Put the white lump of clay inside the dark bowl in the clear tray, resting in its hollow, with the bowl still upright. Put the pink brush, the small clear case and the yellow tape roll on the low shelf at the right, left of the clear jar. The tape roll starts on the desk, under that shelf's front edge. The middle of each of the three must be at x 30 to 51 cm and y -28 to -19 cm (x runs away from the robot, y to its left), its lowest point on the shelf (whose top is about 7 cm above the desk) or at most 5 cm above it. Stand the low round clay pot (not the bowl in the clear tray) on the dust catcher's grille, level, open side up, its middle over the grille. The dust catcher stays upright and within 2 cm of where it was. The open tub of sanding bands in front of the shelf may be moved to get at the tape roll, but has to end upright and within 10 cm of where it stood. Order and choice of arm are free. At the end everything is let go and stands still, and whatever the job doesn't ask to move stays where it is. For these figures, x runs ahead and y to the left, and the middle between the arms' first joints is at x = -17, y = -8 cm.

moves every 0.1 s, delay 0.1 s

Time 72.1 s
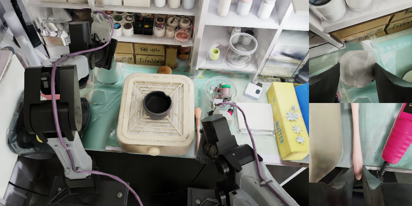C558 R534710335486581557597522492013 L453691414525558578594506465053

R506426535516506500490 L450502483489495500490
R516432547520511497490 L457498491493496499490
R522452562518513493490 L472502494495498498490
R521466575517512490490 L482509493494499497490
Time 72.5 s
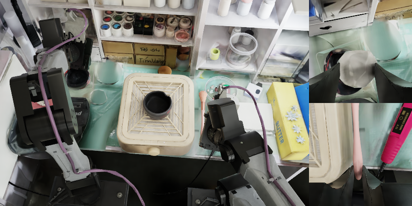C558 R537694349493573568596523486013 L435689410516565574597503476053

R510482568512507490490 L494512495494501496490
R500490555508501491490 L500513496495503497490
R493490537506498494490 L503512497497503497490
R489484528508497496490 L504512497497503498490
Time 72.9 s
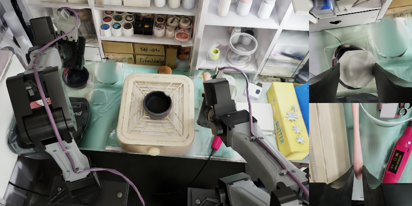C558 R537699361499574567598516485013 L433689409516566573597502477053

R491480520508498498490 L503512497497503498490
R495477518509500499490 L503512497497503498490
R498475517509501499490 L503511497497502498490
R498475517509501499490 L502507497498502498490
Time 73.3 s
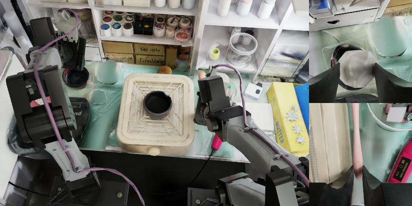C558 R535700362497574567598515487013 L434691409518567572597501475053

R498475517509501499490 L502504497
R498475517509501499490 L501503498
R499478515508501499490 L501502499
R500485509505501499490 L500502499
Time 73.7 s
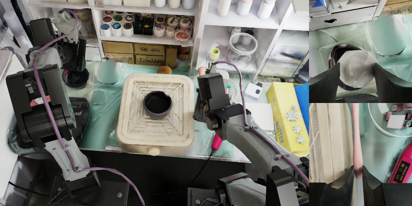C558 R535696365498571571598515488013 L434691409520567571597499474053

R501492504503501500490 L500502499
R500496502
R500497501
hold
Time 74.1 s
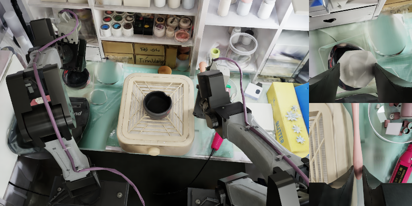C558 R535694366499569572598514488013 L434692409520568571596499474053

hold
hold
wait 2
R498498511500502500490 L496512499
R497497522500503500490 L492524499
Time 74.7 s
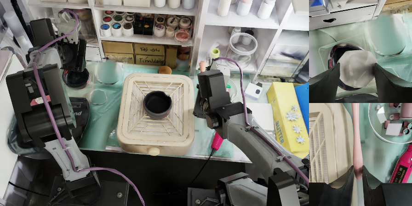C558 R535693367499569573598515488013 L434692409520568571597499474053

R499499534499503500490 L491531498
R503504538498503500490 L494533495
R504506529498502500490 L498523496
R505507529 L501515497
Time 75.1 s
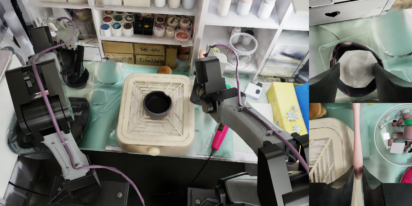C558 R534692379501567574598515485013 L430701409519568571597499475053

R505508532 L502512498
R504508527497499500490 L502510497
R505510524497499500490 L502510496
R505511523497499500490 L502509497
